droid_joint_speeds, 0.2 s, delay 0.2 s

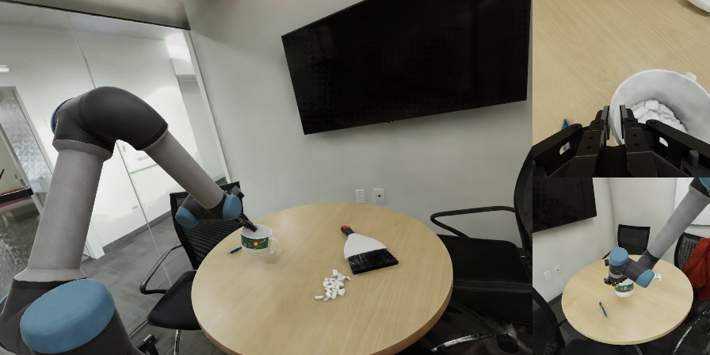R joints -173 -56 114 -172 -111 43, 624 117 127, 42 -31 -85, -65 -76 -4, 12. Camera -92 -518 559, 79 56 -25, 52 -83 -23

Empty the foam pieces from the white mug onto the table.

[-0.54, -0.18, -0.18, 1.25, 0.95, -0.41, 1.00]
